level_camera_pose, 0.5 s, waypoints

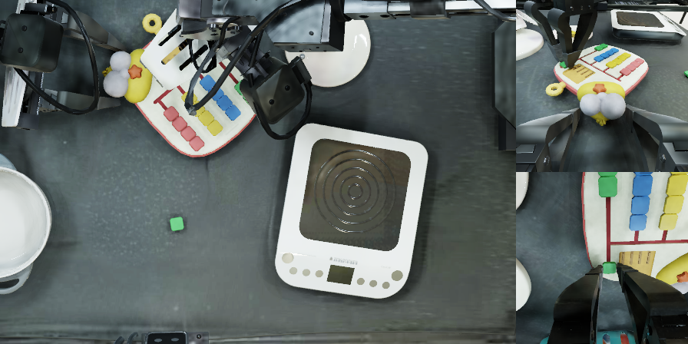R 32 849 146, -6 100 1, -75 -4 -66, 13. L -60 866 103, 88 46 -15, -14 -5 -99, 50. Camera 884, 11 99 0, 99 -11 0
R508712286494600501425496434013 L485716276588546485486495401050

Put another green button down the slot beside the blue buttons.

R511712284495600500426496433000 L485716276588545486486496401014
